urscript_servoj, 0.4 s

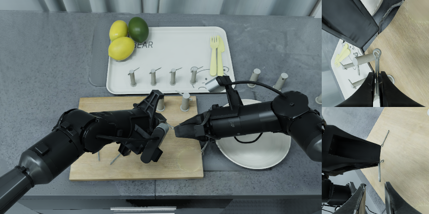R joints 17 90 -63 69 62 -48, 286 -25 139, 7 87 -49, 56 -44 -71, 19. L joints -36 82 -64 -19 31 109, 309 26 132, 47 -54 -70, -53 45 -72, 3. Camera 5 11 705, 51 2 -86, 3 -100 -1
servoj([0.3027, 1.5753, -1.0983, 1.1967, 1.0816, -0.8423]) # right
rq_move(206) # right
servoj([-0.6258, 1.4339, -1.1218, -0.3301, 0.5470, 1.8983]) # left
rq_move(247) # left

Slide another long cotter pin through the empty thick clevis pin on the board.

servoj([0.3389, 1.6073, -1.1003, 1.2113, 1.0395, -0.8497]) # right
rq_move(207) # right
rq_move(255) # left
